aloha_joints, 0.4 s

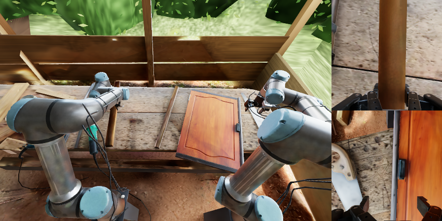R joints 63 -74 96 -112 -90 -16, 577 -508 174, 0 0 -100, 20 98 0, 88. L joints 91 -61 94 -122 -90 -189, 629 503 65, -1 0 -100, 18 -98 0, 46. Camera -61 77 939, 62 2 -78, 5 -100 2
[1.583, -1.070, 1.645, -2.137, -1.567, -3.306, 0.52, 1.098, -1.298, 1.670, -1.950, -1.574, -0.273, 1.00]

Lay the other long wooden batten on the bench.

[1.584, -1.091, 1.632, -2.112, -1.567, -3.306, 0.07, 1.098, -1.298, 1.670, -1.950, -1.574, -0.273, 1.00]
